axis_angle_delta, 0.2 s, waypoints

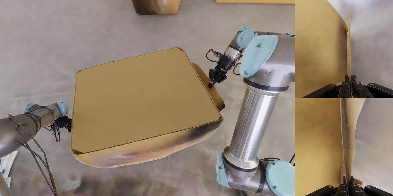R 505 -376 223, -41 66 -63, -11 -72 -69, 4. L 518 364 110, -42 -73 -54, -5 61 -79, 6. Camera 20 -1 1162, 49 -3 -87, -26 -96 -11

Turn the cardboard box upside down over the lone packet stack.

right position: 0.1 0.0 -0.1; rotation: -0.01 -1.00 0.00 0.5; gripper: 3.2
left position: 0.0 0.0 0.0; rotation: 0.17 -0.97 -0.18 0.1; gripper: 3.2
